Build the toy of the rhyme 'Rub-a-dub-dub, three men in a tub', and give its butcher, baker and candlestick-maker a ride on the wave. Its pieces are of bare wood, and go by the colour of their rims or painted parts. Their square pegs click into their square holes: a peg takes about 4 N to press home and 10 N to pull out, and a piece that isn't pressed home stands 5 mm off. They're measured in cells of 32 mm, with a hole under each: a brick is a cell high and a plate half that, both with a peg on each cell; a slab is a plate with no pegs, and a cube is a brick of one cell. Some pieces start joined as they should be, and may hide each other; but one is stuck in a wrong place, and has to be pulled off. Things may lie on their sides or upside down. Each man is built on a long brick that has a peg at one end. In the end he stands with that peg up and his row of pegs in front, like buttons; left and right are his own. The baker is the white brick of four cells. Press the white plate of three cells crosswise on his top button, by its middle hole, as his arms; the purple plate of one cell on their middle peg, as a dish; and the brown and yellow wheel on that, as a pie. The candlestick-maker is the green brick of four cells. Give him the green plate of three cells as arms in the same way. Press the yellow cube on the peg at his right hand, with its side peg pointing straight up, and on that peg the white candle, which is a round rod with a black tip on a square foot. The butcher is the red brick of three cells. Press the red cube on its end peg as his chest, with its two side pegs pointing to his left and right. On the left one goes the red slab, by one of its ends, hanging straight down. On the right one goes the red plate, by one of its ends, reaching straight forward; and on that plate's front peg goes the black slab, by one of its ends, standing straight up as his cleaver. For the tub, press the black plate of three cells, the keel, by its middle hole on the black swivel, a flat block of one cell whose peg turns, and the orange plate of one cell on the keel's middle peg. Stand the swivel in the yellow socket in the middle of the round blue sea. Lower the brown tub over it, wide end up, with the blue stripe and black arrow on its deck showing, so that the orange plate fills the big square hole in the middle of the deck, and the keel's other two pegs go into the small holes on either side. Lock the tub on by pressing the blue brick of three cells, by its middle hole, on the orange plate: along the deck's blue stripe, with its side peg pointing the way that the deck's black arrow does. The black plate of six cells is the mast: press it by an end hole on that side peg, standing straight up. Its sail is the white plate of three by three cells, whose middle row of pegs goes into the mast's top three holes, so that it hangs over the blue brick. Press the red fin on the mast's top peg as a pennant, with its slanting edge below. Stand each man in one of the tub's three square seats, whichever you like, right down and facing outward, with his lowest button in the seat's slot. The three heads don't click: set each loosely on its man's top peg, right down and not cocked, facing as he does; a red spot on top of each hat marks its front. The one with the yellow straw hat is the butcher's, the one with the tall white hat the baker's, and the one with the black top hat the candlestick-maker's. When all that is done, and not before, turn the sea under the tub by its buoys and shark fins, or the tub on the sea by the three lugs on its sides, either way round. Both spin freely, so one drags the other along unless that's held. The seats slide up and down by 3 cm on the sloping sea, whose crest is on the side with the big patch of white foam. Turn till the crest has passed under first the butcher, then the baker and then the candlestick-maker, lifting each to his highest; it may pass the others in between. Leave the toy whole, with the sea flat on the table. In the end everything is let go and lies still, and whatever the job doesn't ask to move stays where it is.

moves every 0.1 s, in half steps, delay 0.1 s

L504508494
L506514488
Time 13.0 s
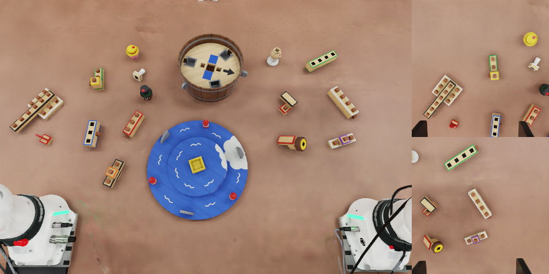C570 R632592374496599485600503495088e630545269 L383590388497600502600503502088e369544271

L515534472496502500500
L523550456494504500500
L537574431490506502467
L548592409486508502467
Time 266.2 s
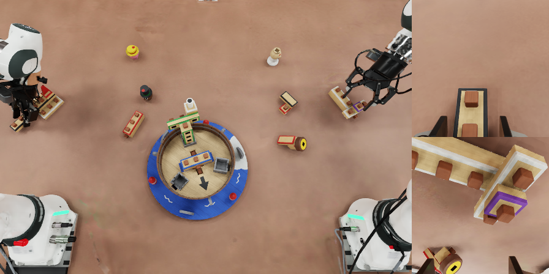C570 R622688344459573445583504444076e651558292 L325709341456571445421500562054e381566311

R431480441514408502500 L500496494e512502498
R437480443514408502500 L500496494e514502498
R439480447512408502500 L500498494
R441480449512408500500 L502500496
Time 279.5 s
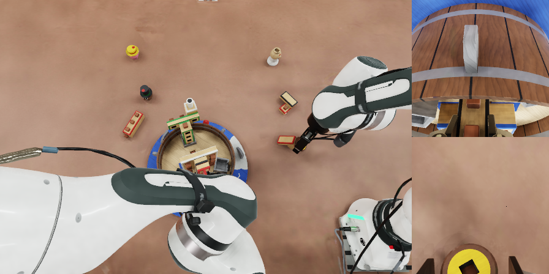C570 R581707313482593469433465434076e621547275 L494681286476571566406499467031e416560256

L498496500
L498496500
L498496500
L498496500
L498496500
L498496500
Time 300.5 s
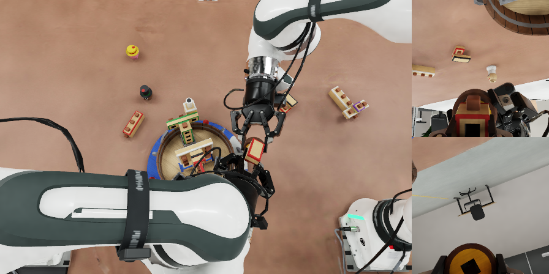C570 R528646292486518403593467481052e618566307 L526641290535554577412491547031e398549256

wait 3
R502504506 L498496492
R504508512 L494492488
R508514520 L490486478
R513520528 L487480472
R513520530 L487480472
R517524536 L485476466
R519528542 L483474462
R521532546 L483472458
R521532544 L483472460
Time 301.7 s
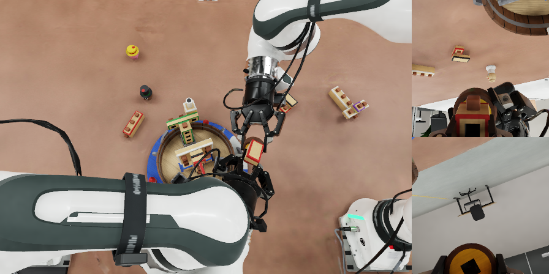C570 R528647293486518403592467480052e618567307 L525640289536553577412491547031e397549256

R521526534 L479482474
R520524524500494502490 L476494490
R520520516500492502490 L476504500498496506490
R520516512500492500490 L478508506498496506490
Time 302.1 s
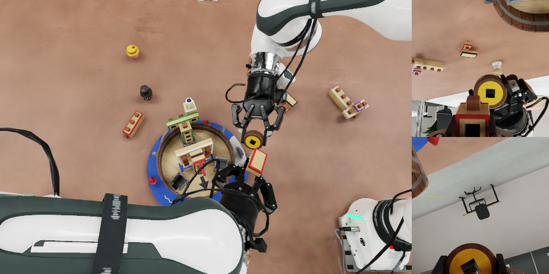C570 R528650298483518403592467478052e619569309 L525635283538552576413493548031e394548254

R520514508500492500490 L480510506498496506490
R520512506500492500490 L482512508498496506490
R520512504500492500490 L484512508498496506490
R520512504500492500490 L484510506498496506490
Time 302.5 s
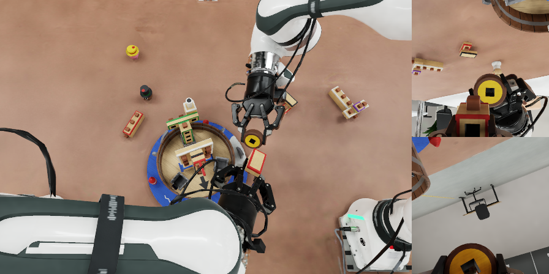C570 R528650299483518403592467478052e619569310 L525635283538553576413493548031e393548254

R518508504498494500490 L486508508500496506490
R512504502498494502490 L490504506
R508500502 L496500504
R504498500 L498500502
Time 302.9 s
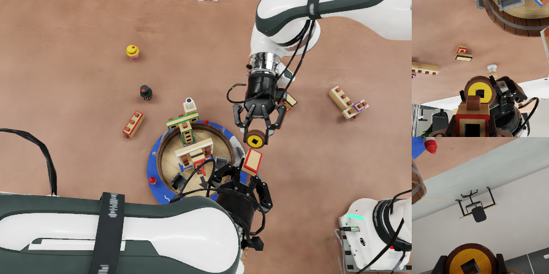C570 R530652299486519403592467480052e619570311 L523636283536554577412492547031e393548254

hold
hold
hold
hold
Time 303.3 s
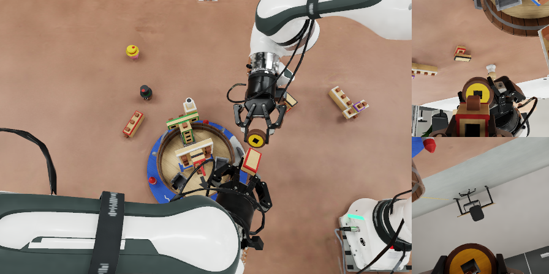C570 R531652299487518402593468481052e619571312 L522636283535554577412491547031e393548254

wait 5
R504504508
R508510516
R529520531500508492490
R545526543500512484490
R577532554499526468490
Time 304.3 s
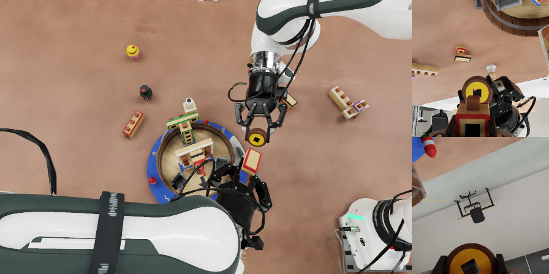C570 R532653302486519403592467480052e620571312 L523636283535554577412491547031e393548254

R601532564499536454490
R619528564499546440490
R627528557501552432490
R623526547500556426490
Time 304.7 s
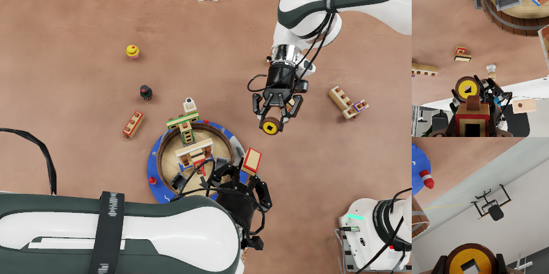C570 R548660314474523406577446465052e625568310 L523636283535554577412491547031e393548254

R613528540502558422490
R603530534504558422490
R595530532504558422490
R591530530504560422490
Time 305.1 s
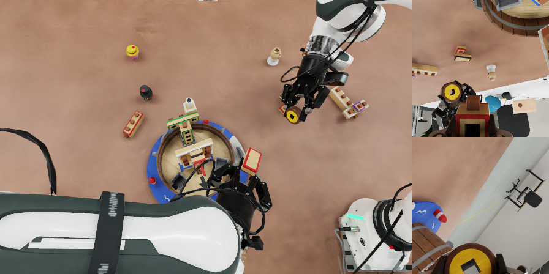C570 R563663322462534414547427451052e630561303 L523636283535554577412491547031e393548254

R593530530502560422490
R595532530502560422490
R597532532502560424490
R597534532502560424490
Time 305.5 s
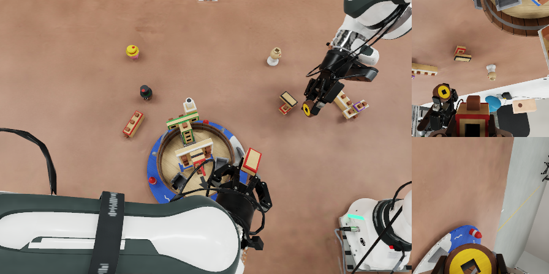C570 R577667329456551426503418442052e631555293 L523636283535554577412491547031e393548254

R597532532502560424490
R599532532502560424490
R599532534502562424490
R603532536502562426490
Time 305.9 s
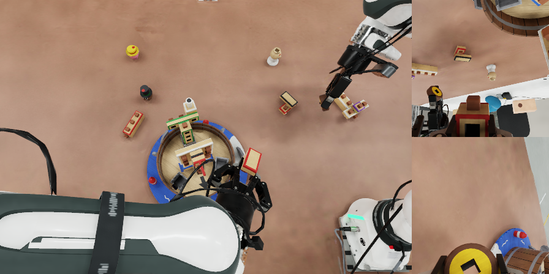C570 R591672336460568438459427446052e631551286 L523636283535554577412491547031e393548254

R605534536502562426490
R605534536503560428490
R605534538503560430490
R595532534503554440490
